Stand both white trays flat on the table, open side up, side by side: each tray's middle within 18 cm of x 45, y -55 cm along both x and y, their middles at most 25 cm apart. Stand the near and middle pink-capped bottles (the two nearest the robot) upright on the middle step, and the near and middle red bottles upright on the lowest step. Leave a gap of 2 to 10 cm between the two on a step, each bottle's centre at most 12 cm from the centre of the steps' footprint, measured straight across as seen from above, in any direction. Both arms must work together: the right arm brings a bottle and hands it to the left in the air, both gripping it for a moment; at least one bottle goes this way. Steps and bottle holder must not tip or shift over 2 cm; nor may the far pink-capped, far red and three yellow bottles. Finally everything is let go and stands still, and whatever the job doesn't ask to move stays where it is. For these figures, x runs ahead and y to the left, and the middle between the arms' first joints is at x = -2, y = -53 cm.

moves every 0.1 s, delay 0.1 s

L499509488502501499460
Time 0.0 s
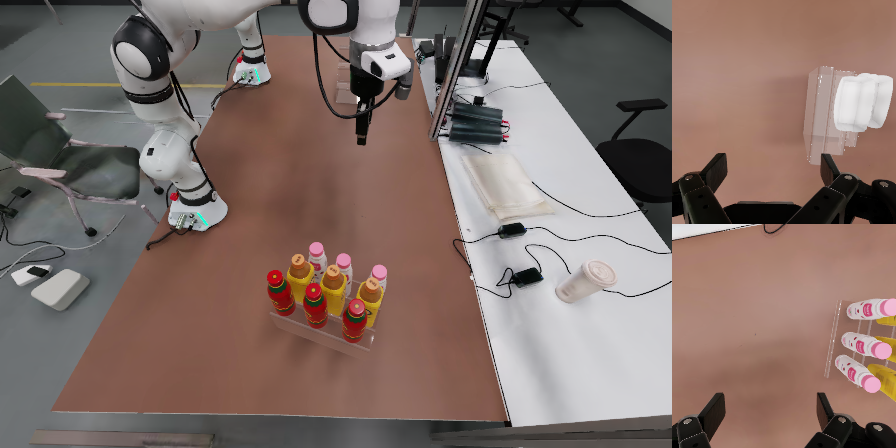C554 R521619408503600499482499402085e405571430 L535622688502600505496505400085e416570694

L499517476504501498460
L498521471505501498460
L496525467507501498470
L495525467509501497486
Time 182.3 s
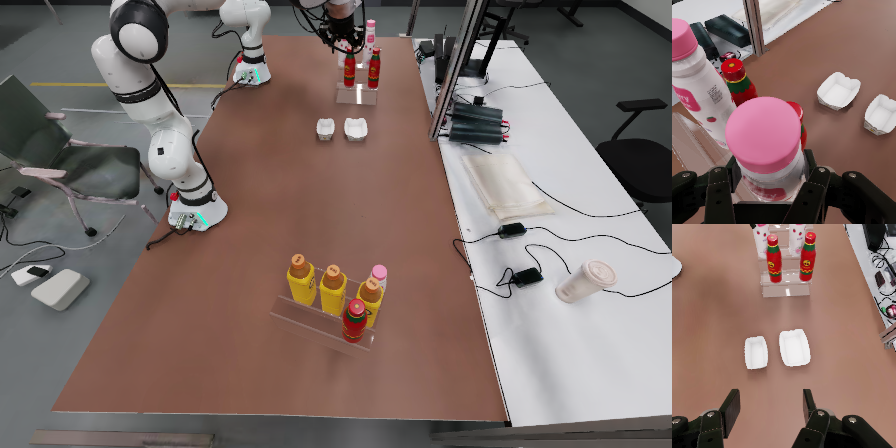C554 R508614515507585552599500486062e391567441 L512660654544571445422500437055e389582748

hold
L500500501500500501526
L499500501500500501526
L499500500500500501526
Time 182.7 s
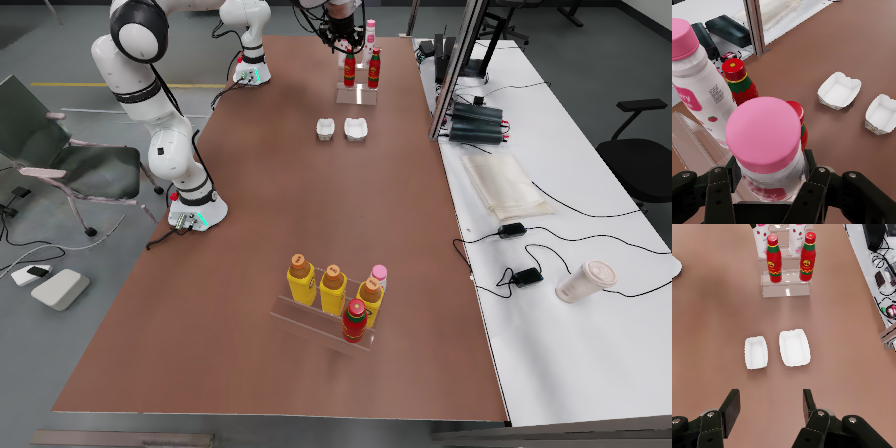C554 R508614515507585552599500486062e391567441 L513659654545571445422501437059e389582748

L498501500500501501518
L497503500500501502506
L497503500
L497503500
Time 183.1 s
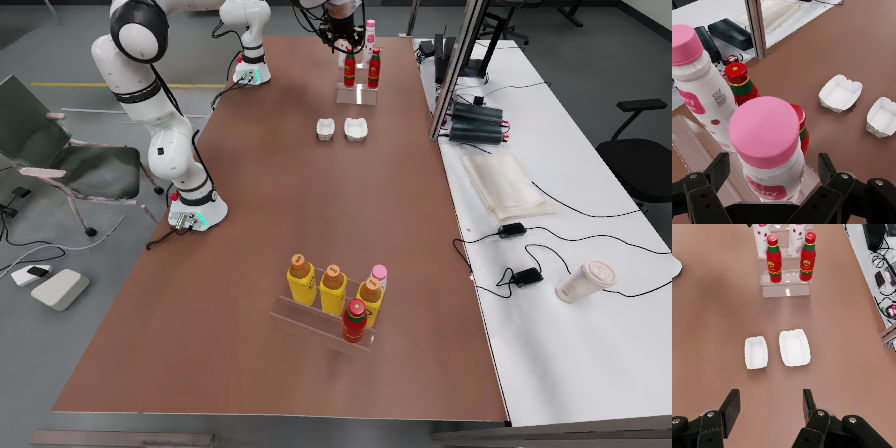C554 R508614515507585552599500486062e391567441 L513659654546570445422501437081e389582748

L497503500
L497503500
L497503500
L497503500
L497503500
L498502500
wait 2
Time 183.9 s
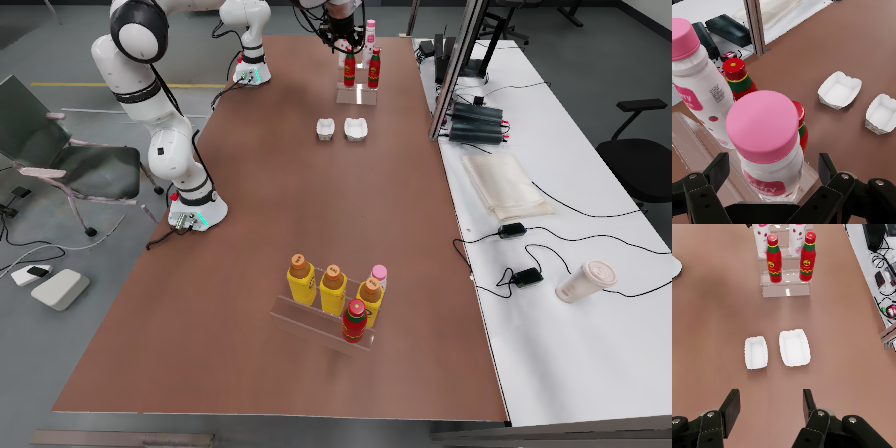C554 R508614515507585552599500486062e391567441 L513660655545571445422501437081e389582748

hold
L494491504
L488482511
L484474517
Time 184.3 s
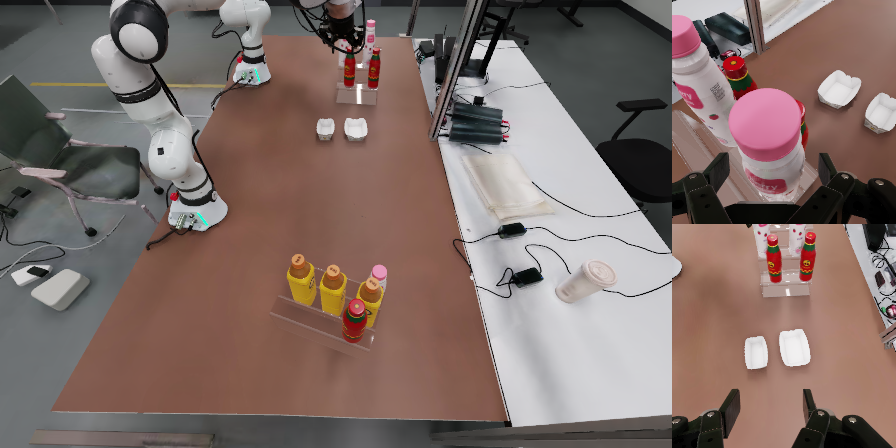C554 R508614515507585552599500486062e391567441 L512660655544571445422500437081e388583749

L480468523
L474459530
L468453535
L465450537
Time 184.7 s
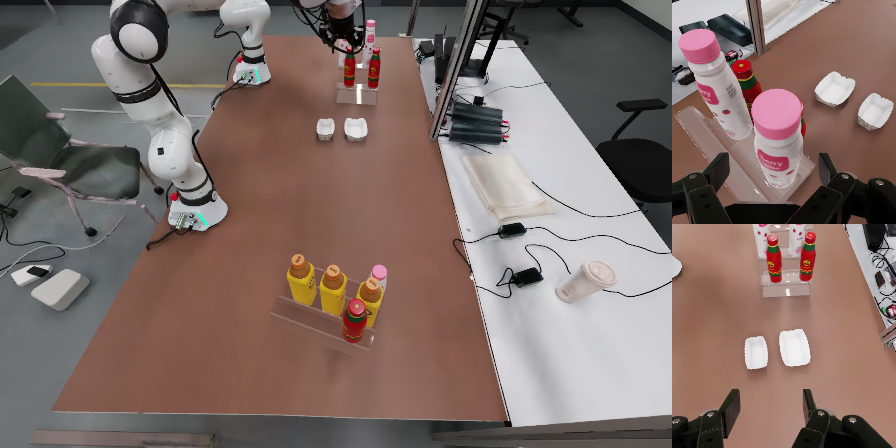C554 R508614515507585552599500486062e391567441 L508651662543572445422498437081e378588754

L464449537
L473465524
L482480511
L491493500
